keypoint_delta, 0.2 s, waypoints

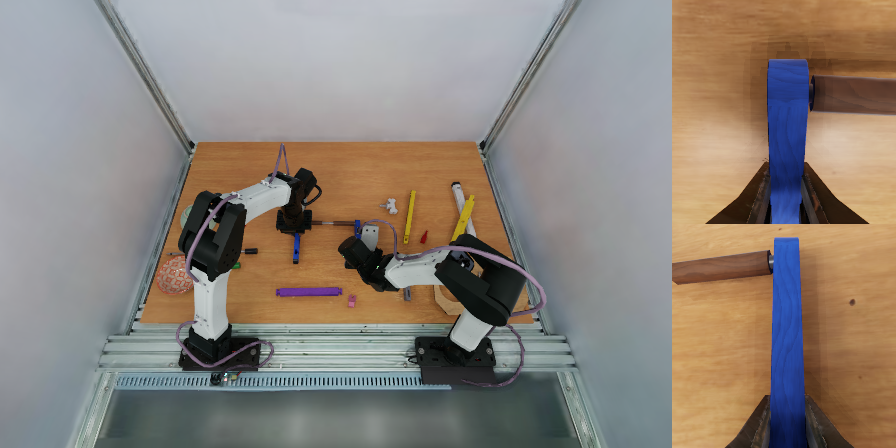R 69 832 400, -11 70 70, 99 17 -1, 14. L -122 829 453, 0 100 1, 100 0 0, 14. Camera 858, 0 86 51, 100 0 0

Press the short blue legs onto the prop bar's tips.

R500500500515503500487498500 L506500500486500498514500498
